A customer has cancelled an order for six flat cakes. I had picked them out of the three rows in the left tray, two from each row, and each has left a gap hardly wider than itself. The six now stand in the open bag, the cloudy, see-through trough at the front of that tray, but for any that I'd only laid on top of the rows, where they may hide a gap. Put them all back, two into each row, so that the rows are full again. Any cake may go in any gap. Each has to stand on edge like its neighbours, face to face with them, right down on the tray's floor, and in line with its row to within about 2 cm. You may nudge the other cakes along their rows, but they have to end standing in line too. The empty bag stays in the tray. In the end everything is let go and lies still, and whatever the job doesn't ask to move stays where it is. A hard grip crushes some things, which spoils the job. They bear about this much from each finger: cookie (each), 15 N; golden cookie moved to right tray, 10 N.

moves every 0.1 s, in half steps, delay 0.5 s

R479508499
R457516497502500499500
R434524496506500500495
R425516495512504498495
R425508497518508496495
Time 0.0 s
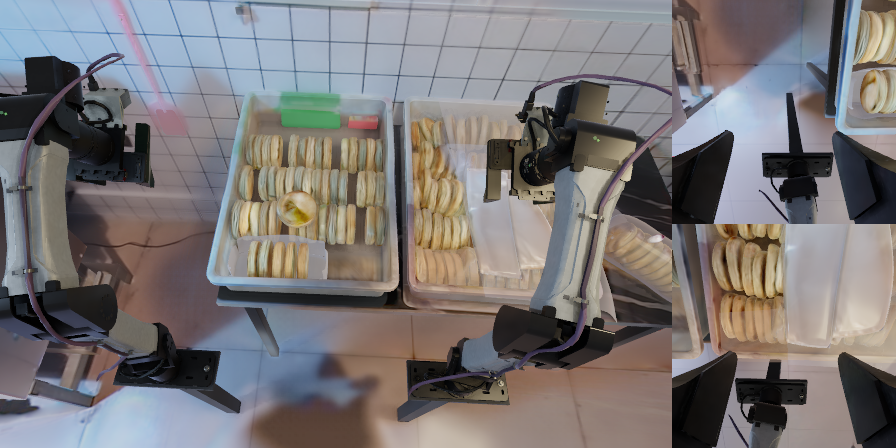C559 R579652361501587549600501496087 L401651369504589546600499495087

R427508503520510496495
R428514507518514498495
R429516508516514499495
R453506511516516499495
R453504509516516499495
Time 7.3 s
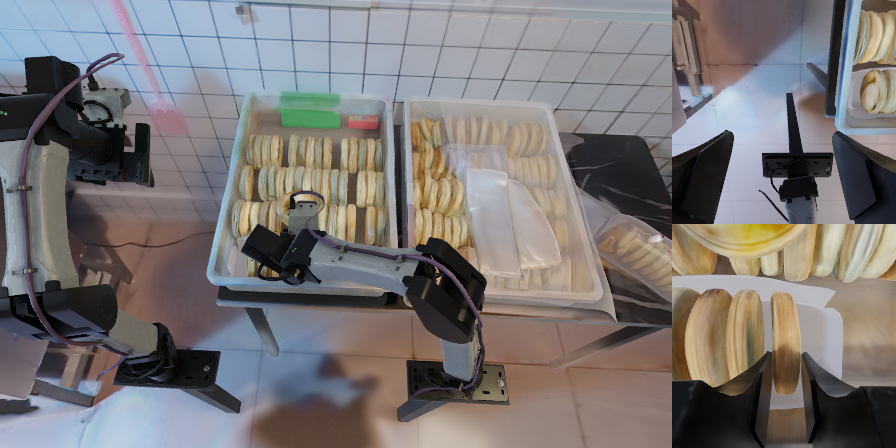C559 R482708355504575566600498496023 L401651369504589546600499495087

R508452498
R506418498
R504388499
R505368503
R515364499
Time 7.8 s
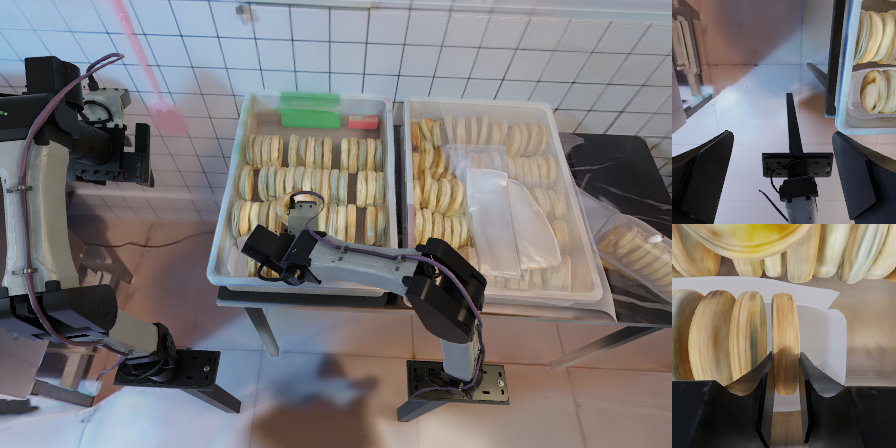C559 R481709356503575567600499496018 L401651369504589546600499495087

R548378505
R578390513
R600416522
R603436525
R592460518496494499500
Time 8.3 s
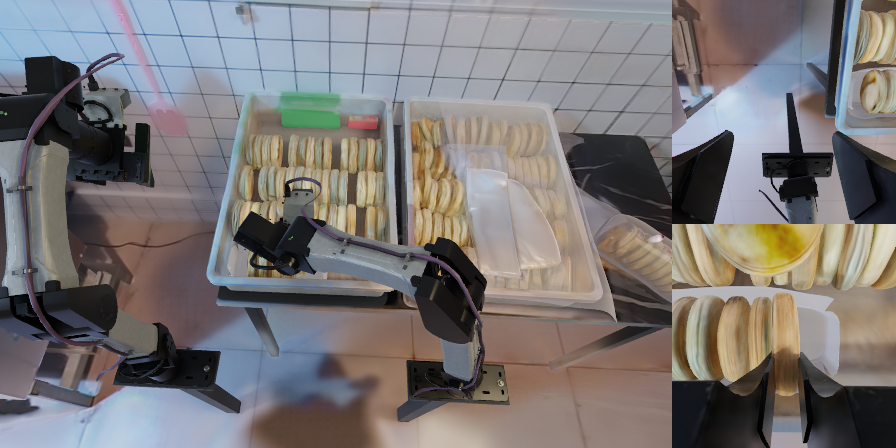C559 R479697356503574567600499496017 L401651369504589546600499495087

R578476513494490500500
R561476514497490503500
R545472515498490507500
R530468515501490510500
R517468513504490511500
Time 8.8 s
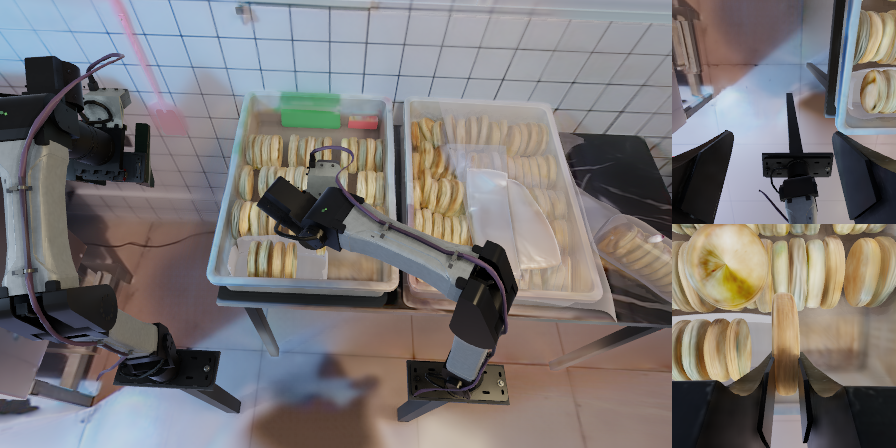C559 R494682362506573568600498493017 L401651369504589546600499495087

R512472511504490511500
R507472508504492511500
R506472511504492511500
R505472509504494511500
R505472509504494511500
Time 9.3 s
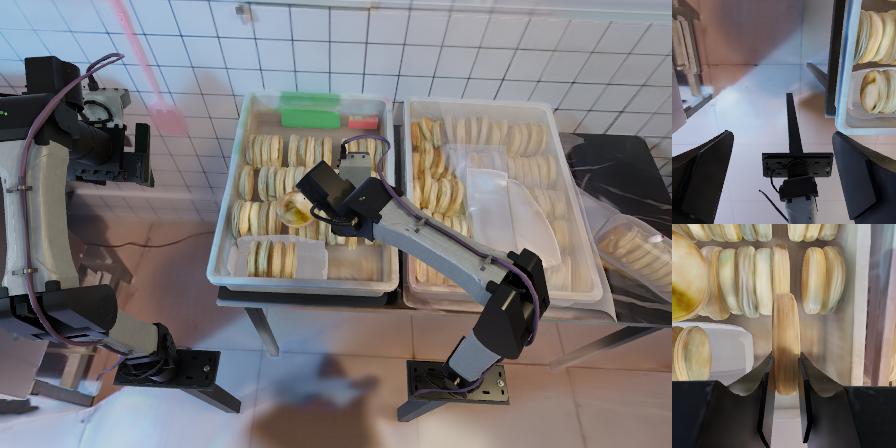C559 R508682365509576565600493493017 L401651369504589546600499495087

R502472508504494513500
R503470510504494513500
R498472507506494513500
R493472504506494513500
R488474502506494513500
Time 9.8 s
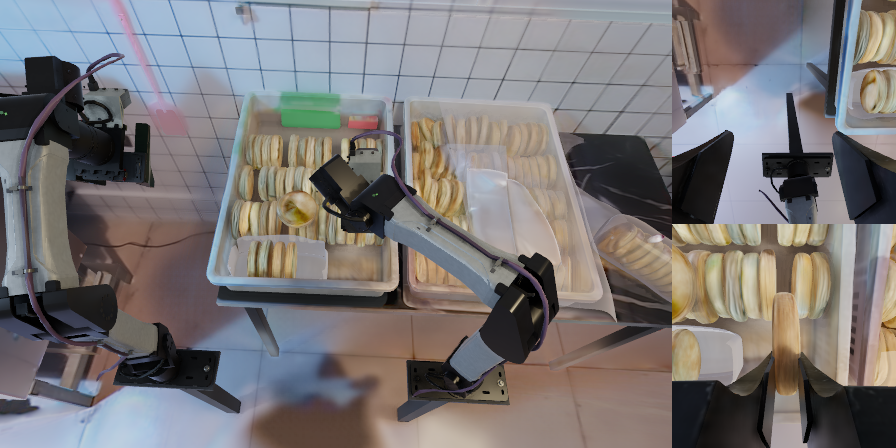C559 R512681366509576564600493495017 L401651369504589546600499495087

R488472502506494513500
R486472502506494513500
R486472502506494513500
R489476504504496511500
R493484504502498508500
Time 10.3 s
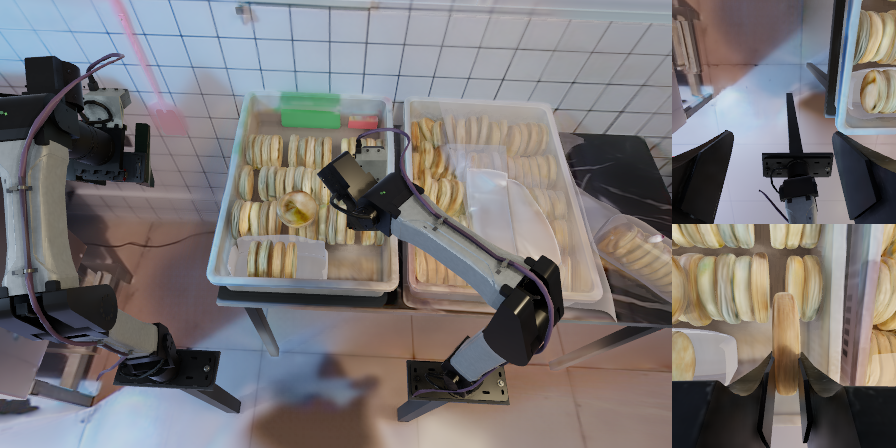C559 R515681367509576564600493495017 L401651369504589546600499495087

R495492504
R495492504
R495492504
R497492503
R497492503
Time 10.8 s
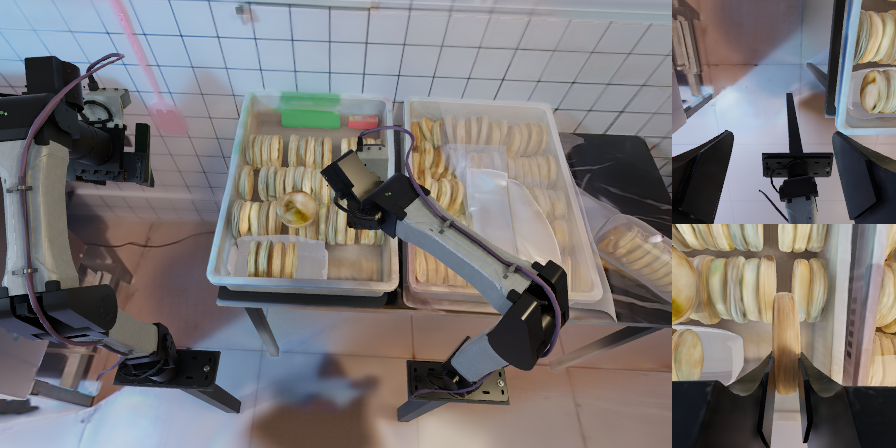C559 R514679367504575565600497497017 L401651369504589546600499495087

R499496503
hold
hold
hold
R501502523
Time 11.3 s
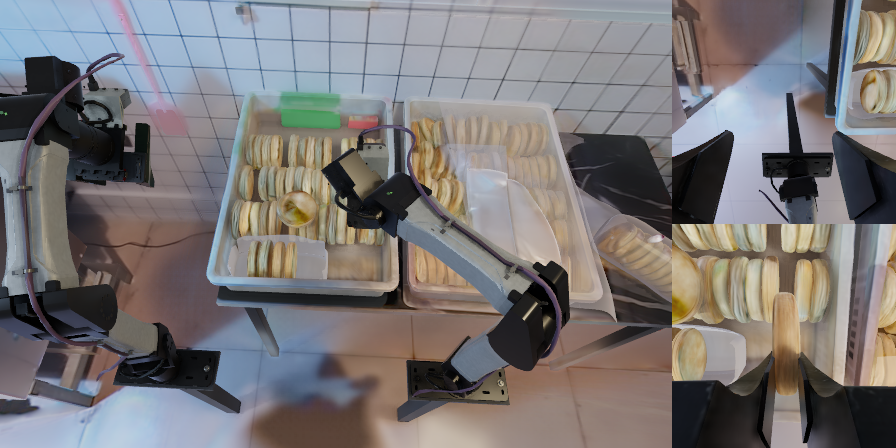C559 R513678367503575566600498497017 L401651369504589546600499495087

R502504546
R503506566
R498520577
R495530567497494497500
R491534558497494497500
R490540539497494499500
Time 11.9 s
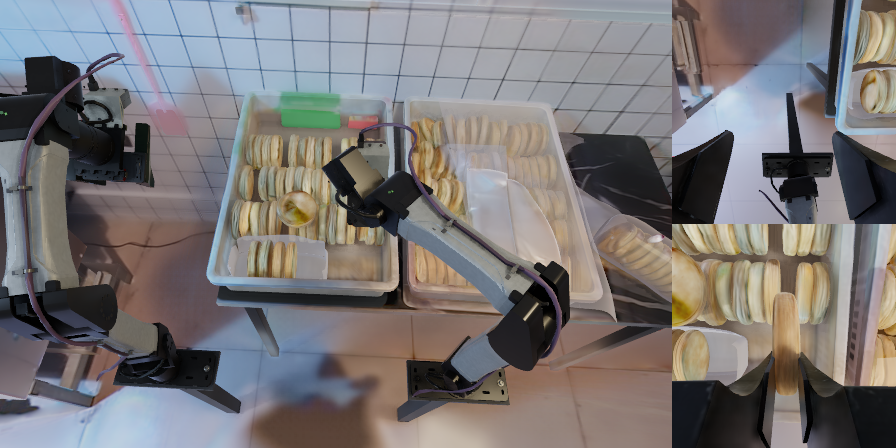C559 R514676369503575566600499497017 L401651369504589546600499495087

R486544528497494499500
R487550517
R492562509495496497500
R497574503492498496500
R498578501492498496500
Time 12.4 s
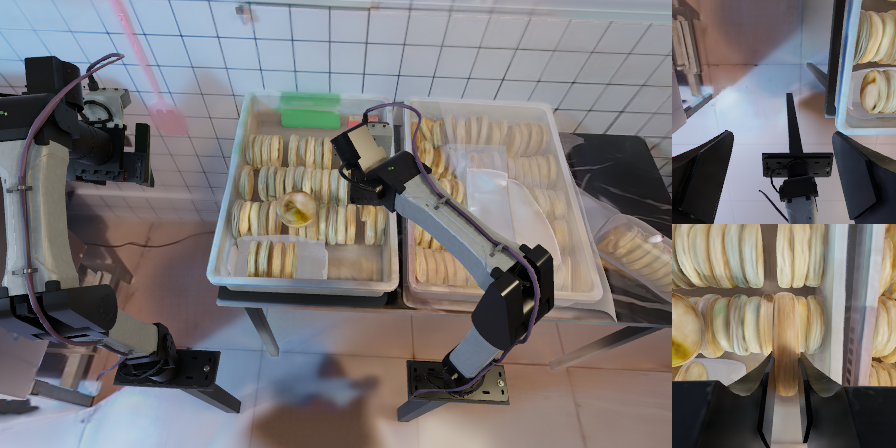C559 R515678381504574567600499495017 L401651369504589546600499495087

R498580501492498496500
R498584501495498497500
R498588501495498497500
R499590503495498497500
R497586503
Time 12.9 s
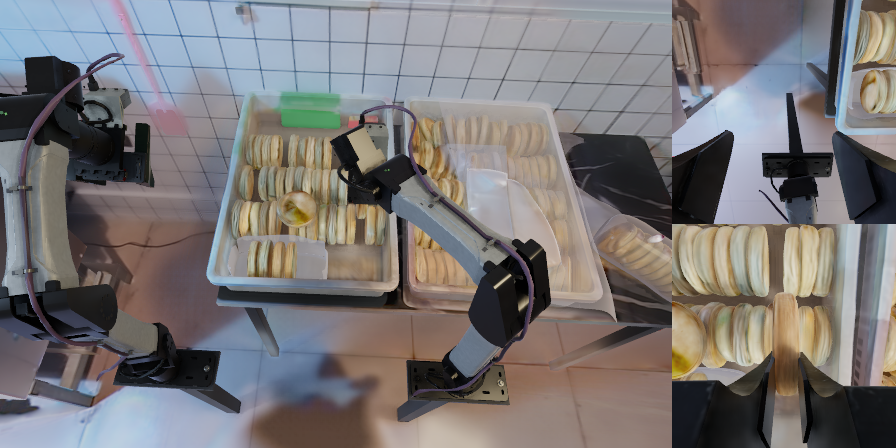C559 R514682384502573568600500497017 L401651369504589546600499495087

R497584503
R498572501
R499566498
R501560497
R503562495495500497500
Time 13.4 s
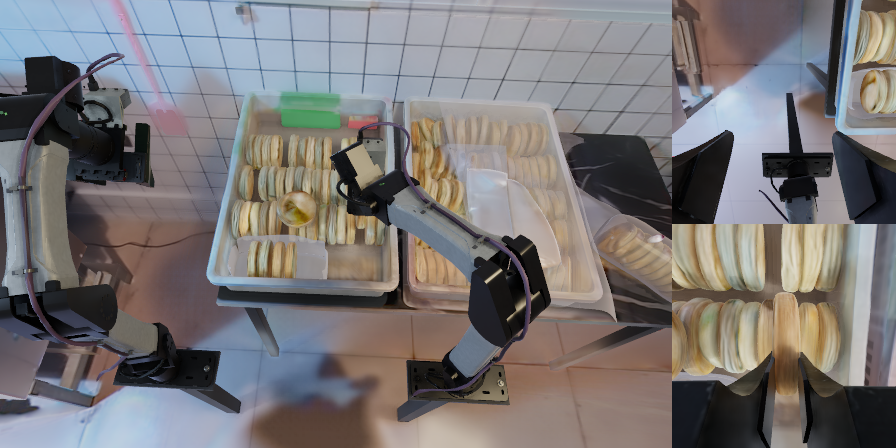C559 R514692383502574567600500497017 L401651369504589546600499495087

R504556492492500496500
R504554492492500496500
R506554492492500496500
R507558489492500496500
R508560487492500496500
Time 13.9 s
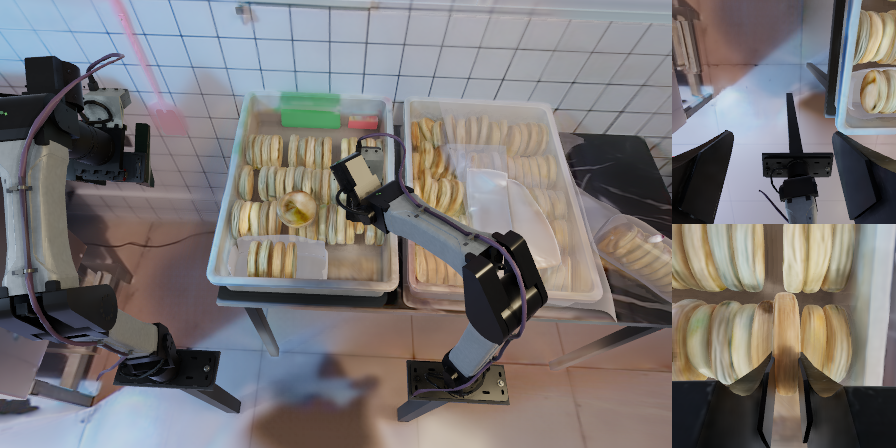C559 R514699384501573568600501497017 L401651369504589546600499495087

R507556489492500496500
R507550489492500496500
R506544492492500496500
R505542490492500496500
R507542489492500496500
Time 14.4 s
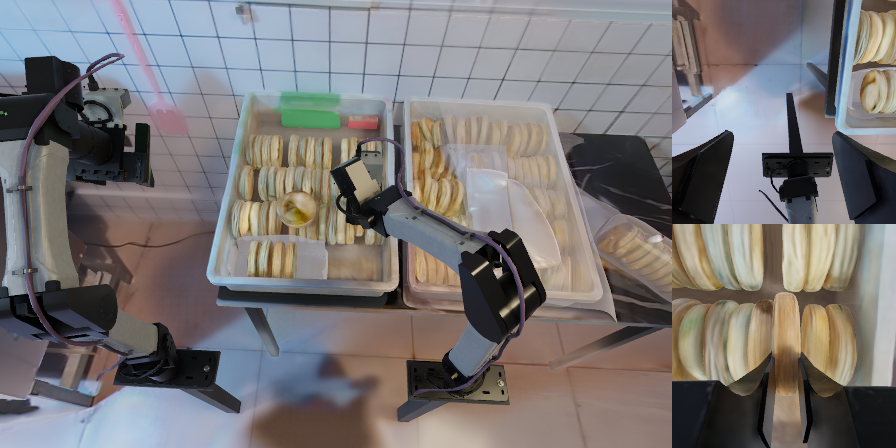C559 R514702384501573568600501497017 L401651369504589546600499495087

R507542489492500494500
R507542489492500494500
R507536489492500496500
R504522492
R501506497
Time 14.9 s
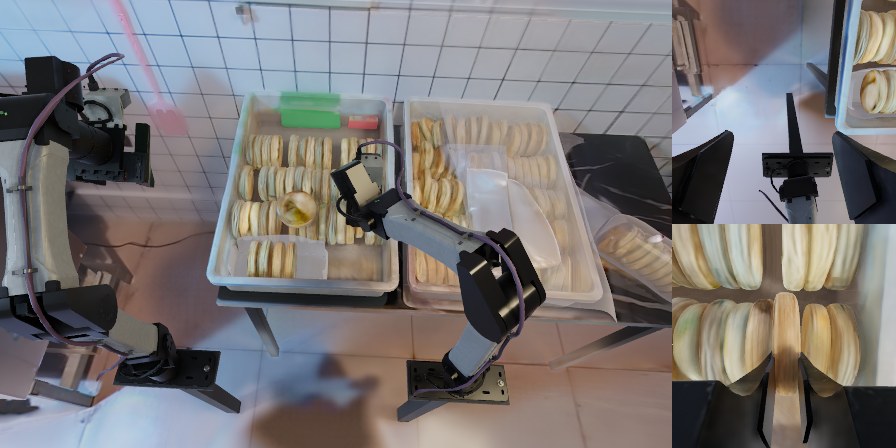C559 R514704384501573569600501497017 L401651369504589546600499495087

hold
hold
hold
R500500500500500500509
R500500500500500500509
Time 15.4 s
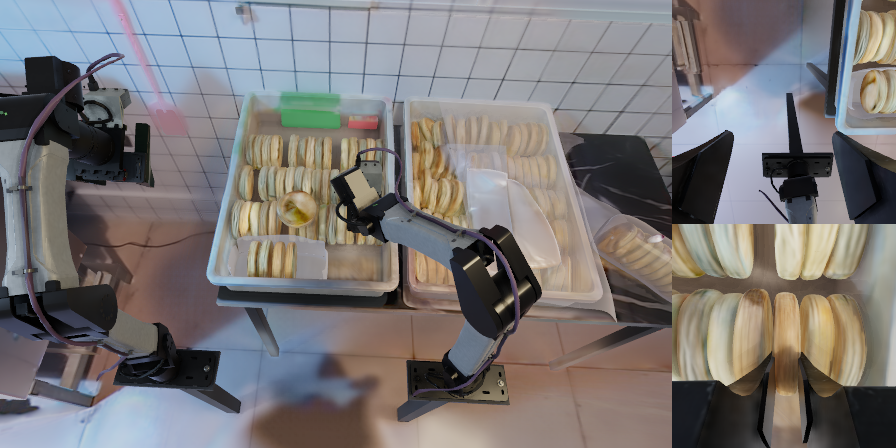C559 R515709382503575566600499497017 L401651369504589546600499495087

R500500500500500500506
hold
R501478496
R503456495
R502428487
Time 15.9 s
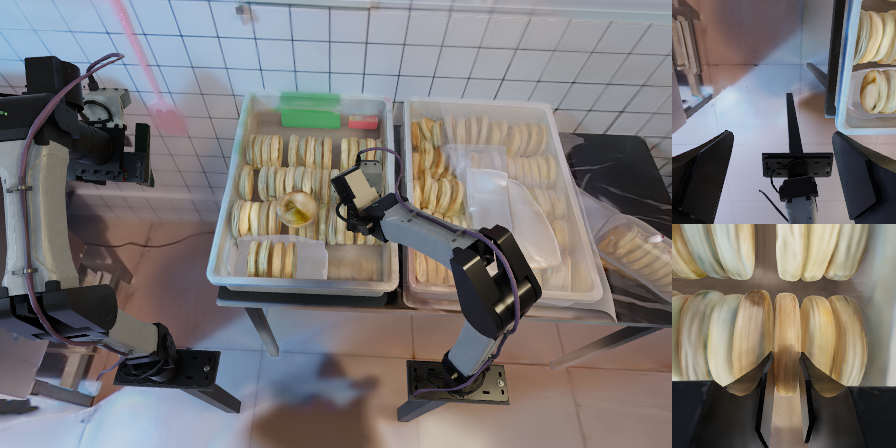C559 R514709382502575566600499497022 L401651369504589546600499495087

R501402479
R489386461
R482380445
R458414436
R448448431498502494500
R447478433495506491500
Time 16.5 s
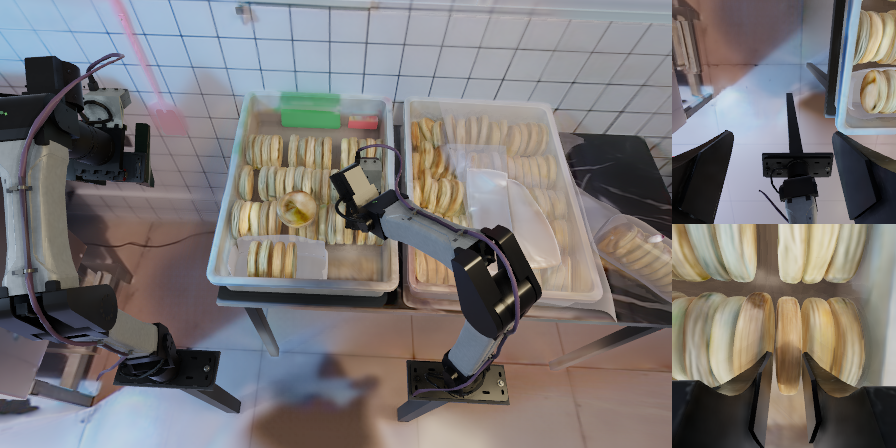C559 R514707383503575566600499497025 L401651369504589546600499495087

R469488451497508490500
R466496461497510490500
R464500459499510490500
R445496455499508490500
R458494461501508491500
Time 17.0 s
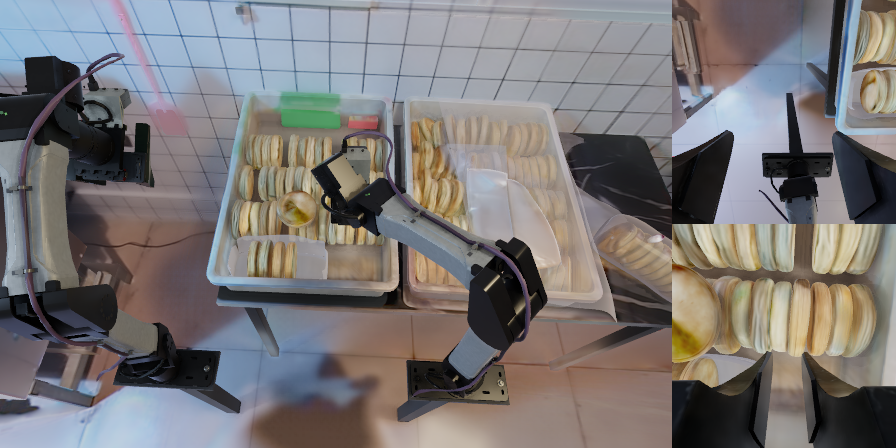C559 R504690375497574567600503501025 L401651369504589546600499495087

R460494462501510491506
R462494462501510489505
R448494456501508489500
R462496462501506489500
R476504464501508489500
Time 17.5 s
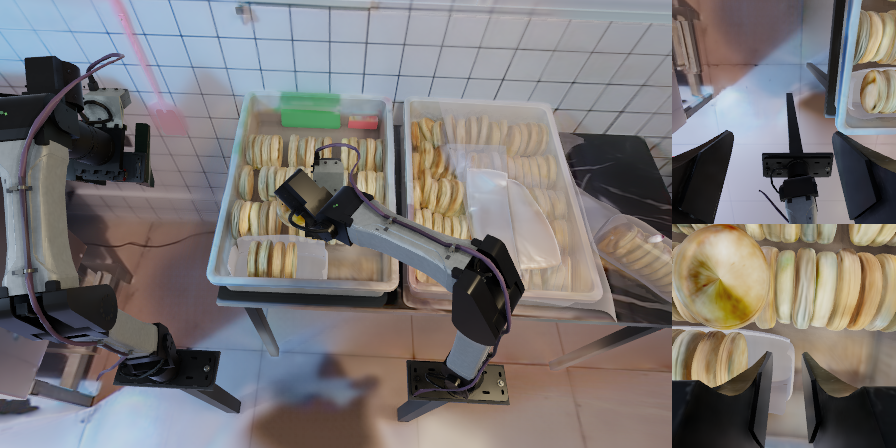C559 R490690367497575566600503501025 L401651369504589546600499495087

R484508470503508489500
R482510472503508489500
R482510472503506489500
R496512482503506489500
R510512491505506488500
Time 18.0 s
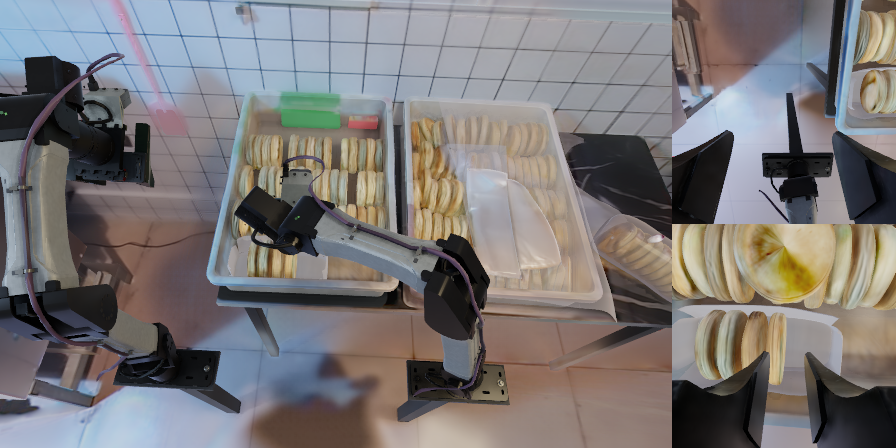C559 R477691361497575566600504500030 L401651369504589546600499495087

R517512494505504488500
R517516494505504488500
R519524494502502487500
R516526493502502487500
R513526494505502488500
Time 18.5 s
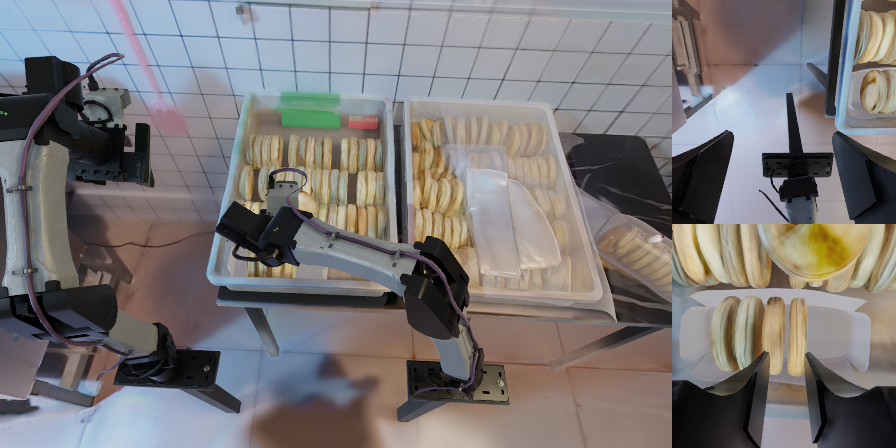C559 R470694357498576565600504498030 L401651369504589546600499495087

R510520497505502490500
R510516497505502490500
R508510498506502492500
R510508497506502492500
R510508497505500490500
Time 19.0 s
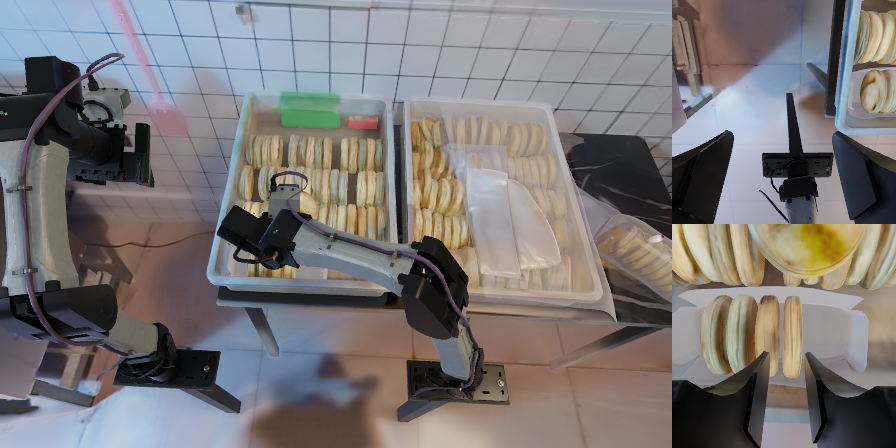C559 R472696357500576565600502497030 L401651369504589546600499495087

R511506496503500491500
R509504495504500492500
R510504497502500493500
R510504497500502494500
R508504498
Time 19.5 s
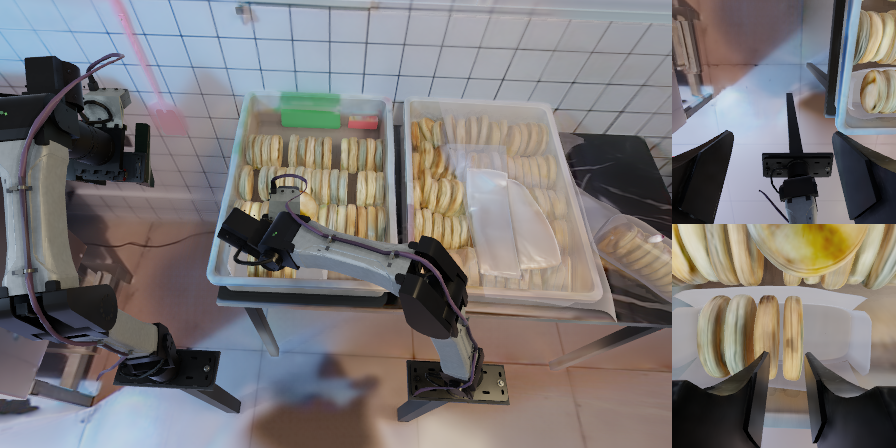C559 R472698357500576565600502497030 L401651369504589546600499495087

R506502498
R504498499
R504496499
R502496499
R500496500
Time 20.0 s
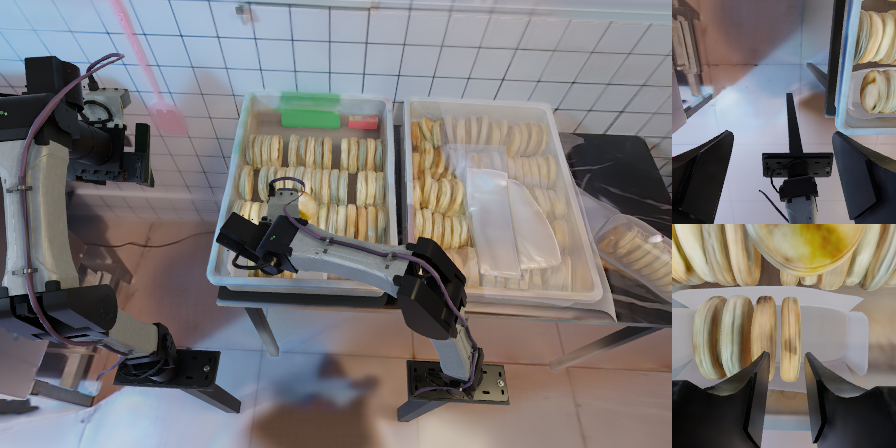C559 R472699356502574567600500497030 L401651369504589546600499495087

R498494501
R498494501
R496494501
R496496501
R496496501
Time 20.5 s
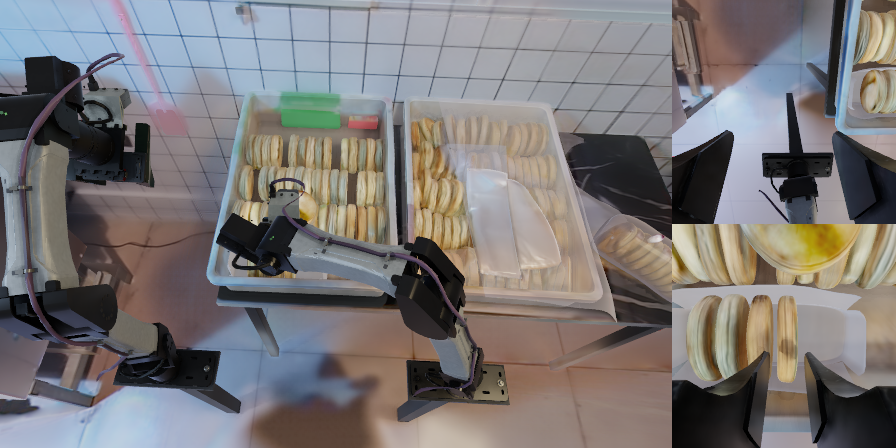C559 R473700356504575566600498496030 L401651369504589546600499495087

hold
hold
hold
hold
R503504497
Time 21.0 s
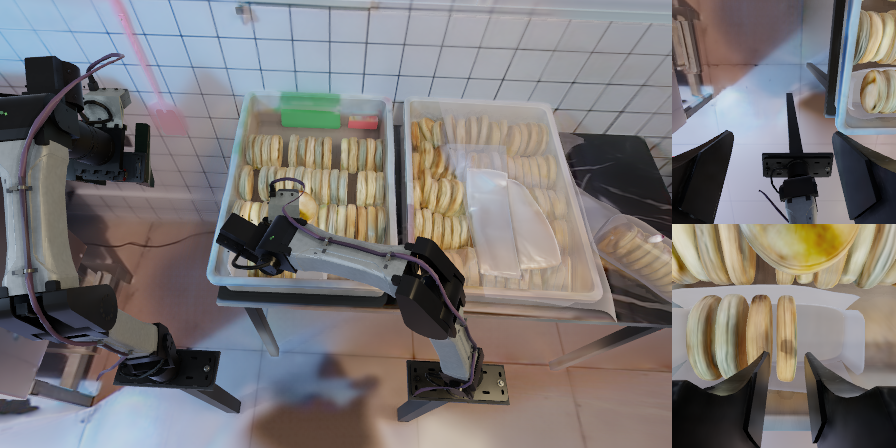C559 R473699356504575566600498496030 L401651369504589546600499495087

R507508496
R507518496
R507530496
R505536496
R497534499
R496530501502498506500
R496528501502498506500
R496524501502498506500
R496516501502498506500
R498512501502498506500
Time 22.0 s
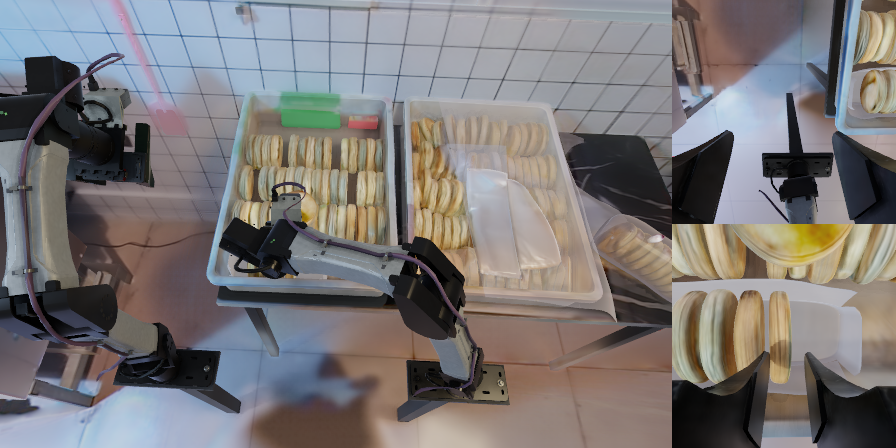C559 R475703355506575565600495496030 L401651369504589546600499495087

R501508502
R501506502501498504495
R499502503501498504495
R498500501501498504495
R500500500501498504495
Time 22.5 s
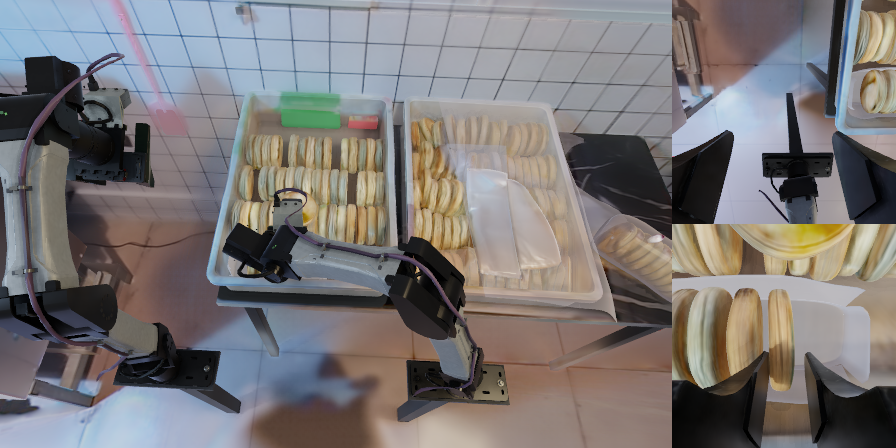C559 R475707355505575566600496496030 L401651369504589546600499495087

R501500502501498504495
R501498502501498504495
R502496499501498502495
R503494497500498500495
R503468497500498500495
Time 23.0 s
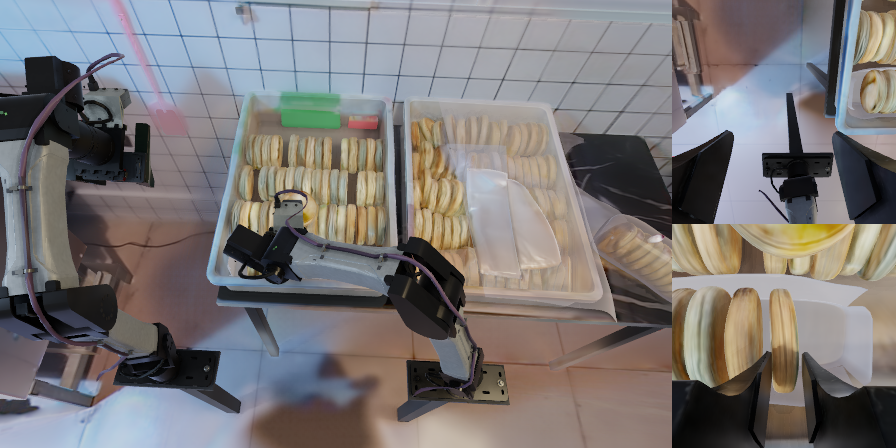C559 R475708355505575566600496496024 L401651369504589546600499495087

R503442497
R504406499
R500374500
R503356501
R512356498
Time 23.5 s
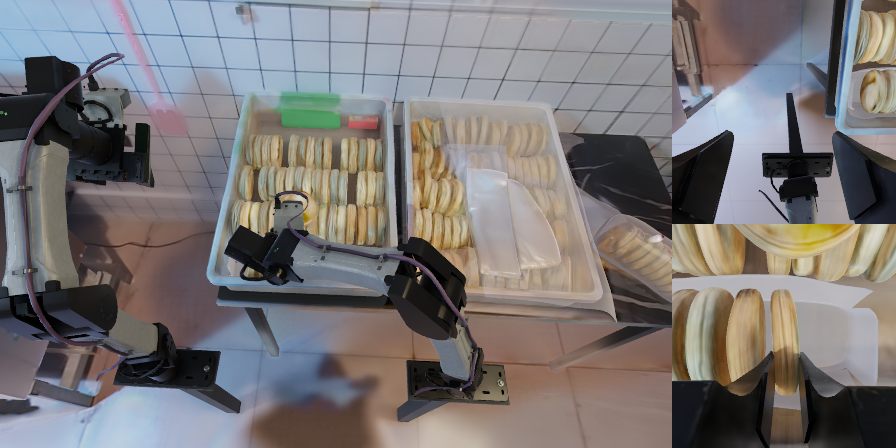C559 R474708356504575566600498497018 L401651369504589546600499495087

R529364505
R542368514496500493500
R561406533495502491500
R574446547494502487500
R579484554491500484500
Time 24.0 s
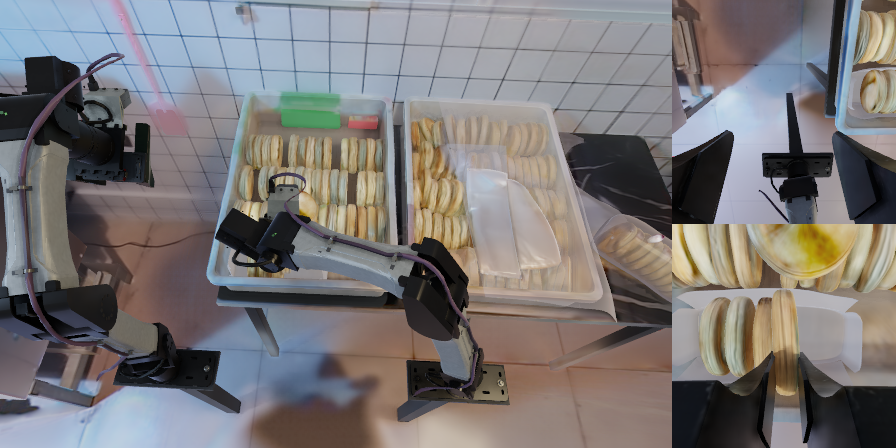C559 R472692357501574568600501498017 L401651369504589546600499495087

R553488533492496490500
R545484536495496497500
R545482542
R552482555499496504500
R537480549502496506500
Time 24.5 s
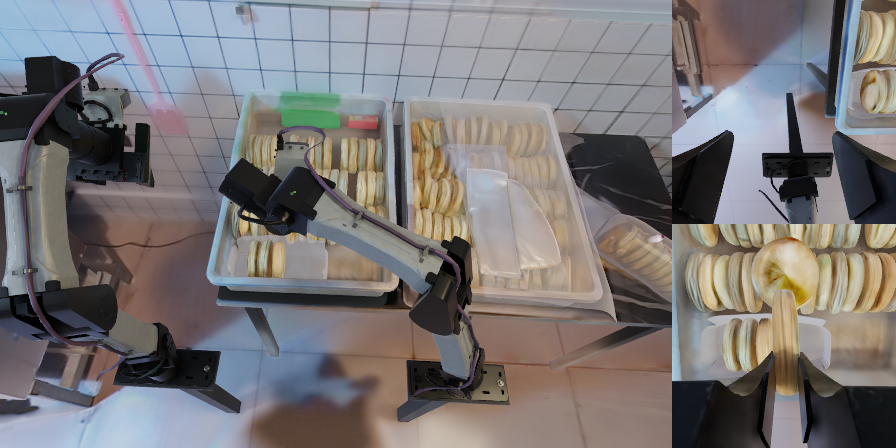C559 R479672364502573568600501496017 L401651369504589546600499495087

R533480555504496507500
R527482558505494509500
R534486567506494511500
R526484555506496511500
R524490555508496510500
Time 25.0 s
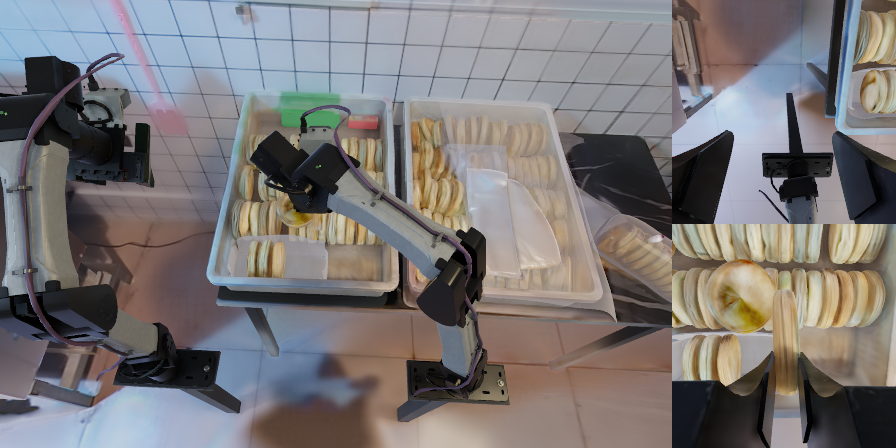C559 R491672373507576564600494495017 L401651369504589546600499495087

R517494551508494510500
R515500552508494510500
R515496552508496512500
R508490544510496511500
R499490534510496511500
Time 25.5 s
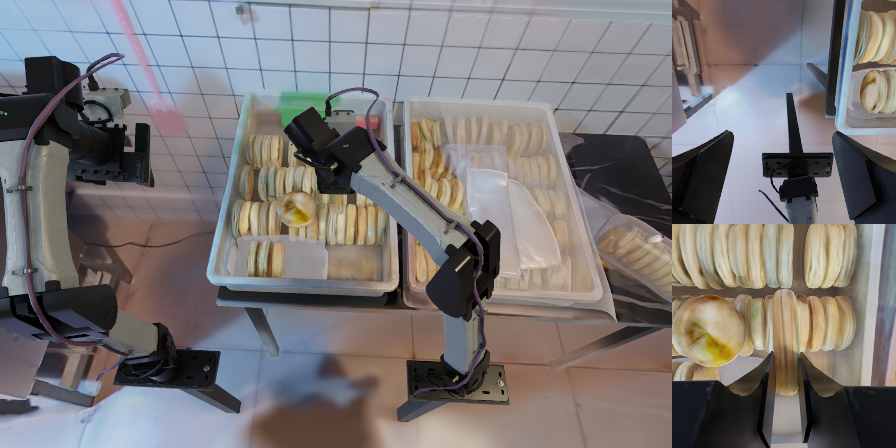C559 R501674384509577563600494494017 L401651369504589546600499495087

R495490529510496511500
R494490527510496511500
R497486528510498511500
R496484527511498513500
R494482527511498513500
